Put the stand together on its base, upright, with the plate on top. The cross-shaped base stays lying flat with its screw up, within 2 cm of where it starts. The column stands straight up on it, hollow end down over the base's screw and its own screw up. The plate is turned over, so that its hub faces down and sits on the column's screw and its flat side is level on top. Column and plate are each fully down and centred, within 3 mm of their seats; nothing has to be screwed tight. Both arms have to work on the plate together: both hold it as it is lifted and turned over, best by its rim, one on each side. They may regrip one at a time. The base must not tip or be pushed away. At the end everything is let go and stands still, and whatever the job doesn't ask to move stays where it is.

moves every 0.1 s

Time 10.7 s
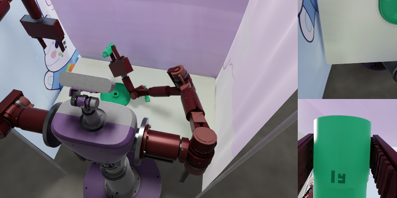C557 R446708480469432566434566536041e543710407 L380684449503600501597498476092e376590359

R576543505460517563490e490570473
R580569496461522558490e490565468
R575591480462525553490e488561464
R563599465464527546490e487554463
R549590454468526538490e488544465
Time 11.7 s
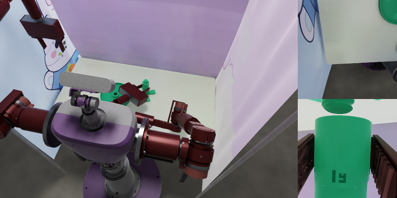C557 R493770455560539570424500565041e534752381 L380684449503600501597498476092e376590359

hold
hold
hold
R500502499500499499490e500503497
R499504496500497499490e503508491
R500504495500497499490e504509490
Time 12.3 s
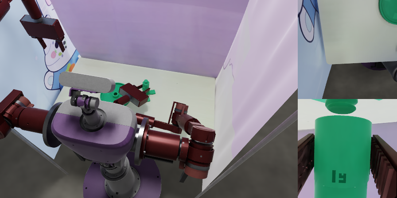C557 R493770455559538571423500564041e535753380 L380684449503600501597498476092e376590359

R500502497e502505495
hold
hold
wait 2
R500504500e500502498
R499509501500498500490e501506493
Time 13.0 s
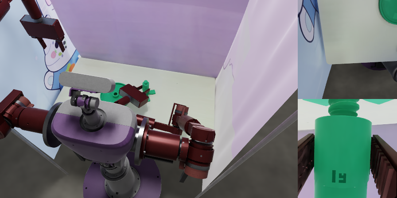C557 R493771454558538572422500562041e535754378 L380684449503600501597498476092e376590359

R499510500e502507492
R500506499e501503496
hold
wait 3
R500501500
R500502500
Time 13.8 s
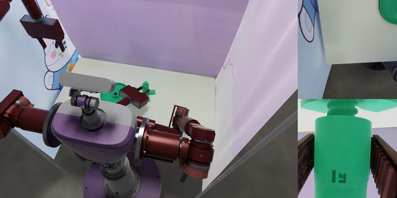C557 R493773454557538573421501561041e536756377 L380684449503600501597498476092e376590359

R500502500
R500502500
R500503500
R500503500
R500503500
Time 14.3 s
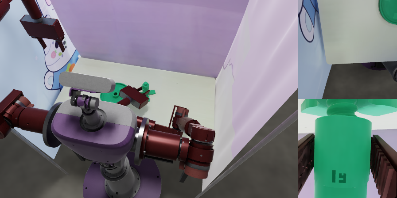C557 R493775454557538573421500561041e536756376 L380684449503600501597498476092e376590359

R500502500
R500502500e499504495
R501503500e499504494
R501503500
R500502500
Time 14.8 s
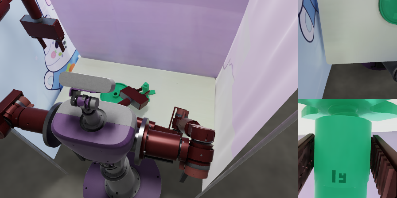C557 R493776454557538573421501561041e536757375 L380684449503600501597498476092e376590359

R500502500
R500503500
R500503500
R500502500
R500502500
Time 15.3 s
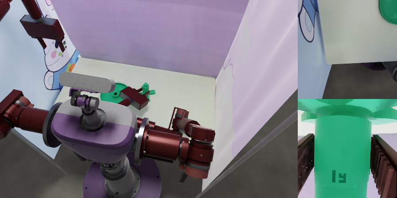C557 R493777454557538573421501561041e535758374 L380684449503600501597498476092e376590359

R500503500
R500503500
R500502500
R500502500
R500502500
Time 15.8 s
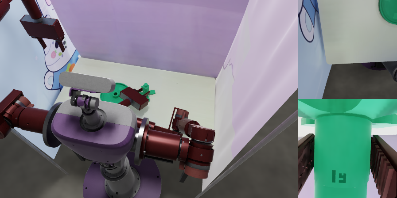C557 R493778455557538573421501561041e535758374 L380684449503600501597498476092e376590359

R500502500
R500503500
R500503500
R500500500
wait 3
R500501500500500500540
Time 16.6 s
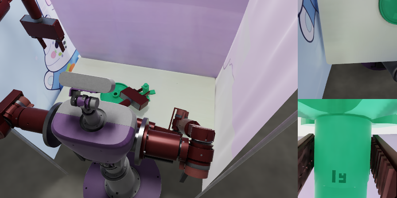C557 R493779455557538573421500561045e535758374 L380684449503600501597498476092e376590359

R500501500500500500540
R500501500500500500540
R500500500500500500516
R500500500500500500506
hold
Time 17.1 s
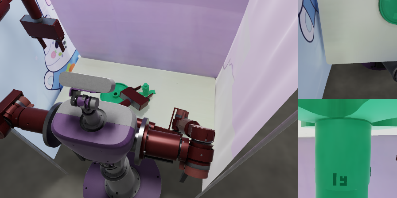C557 R493779455557538573421500561090e535758374 L380684449503600501597498476092e376590359

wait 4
R493484491
R486468482
R483463479
R482463479
R490479488
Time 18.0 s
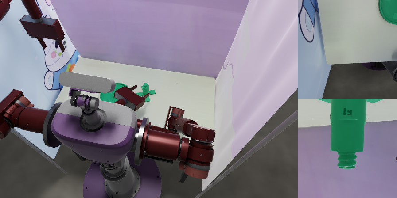C557 R486765446557539573421501561090e530756375 L380684449503600501597498476092e376590359

R497495497
hold
hold
R499498503500499499500e501499502
R493493511501495496500e501496506
R485485521503490493500e503492511
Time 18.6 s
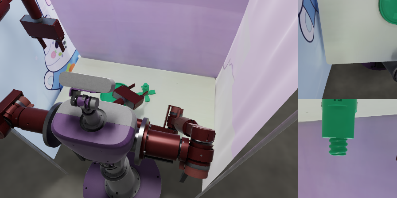C557 R484762448554535576418503557090e529754377 L380684449503600501597498476092e376590359

R478478530504485489500e504487516
R471471537505482484500e505483520
R464464541507480480500e504479523
R456459542509477475500e505474525
R450455541510476471500e507470527
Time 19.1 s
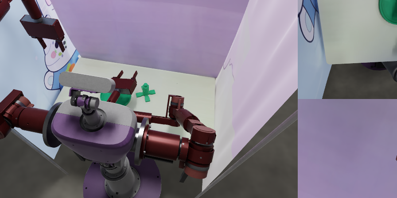C557 R465744469529509595409533525090e532743389 L380684449503600501597498476092e376590359

R445452538512476466500e506465528
R442454533513477463500e506462528
R440457528515479460500e505459526
R440461522517480457500e504457525
R441467517518482455500e505454523
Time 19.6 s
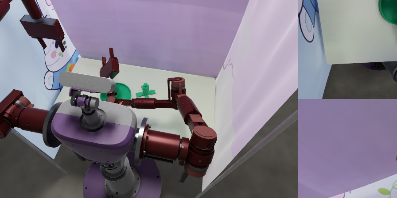C557 R432722485481478596451587510090e535722402 L380684449503600501597498476092e376590359

R446474514520485454500e503452520
R453482512521487455500e503453517
R462489512520489456500e503454514
R470493512520491458500e503454511
R479498513520492461500e501457508
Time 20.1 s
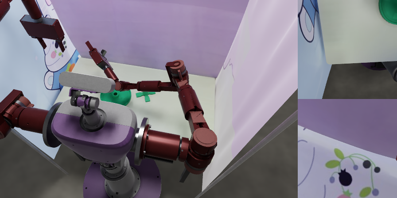C557 R410716491441479578524587542090e537698410 L380684449503600501597498476092e376590359

R485501514519493463500e501459506
R493502514517495467500e501464503
R498502513515497472500e500470502
R501501512512498478500e499476501
R501500509508498485500e499482500
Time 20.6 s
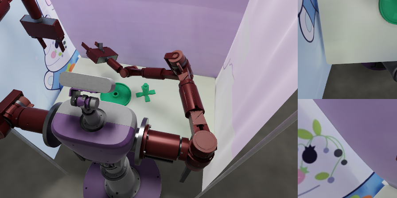C557 R407717497428494569557550565090e537682412 L380684449503600501597498476092e376590359

R501500506505499491500e500489500
R501500502502500497500e500496500
hold
hold
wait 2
R499501499500499499500e500499500
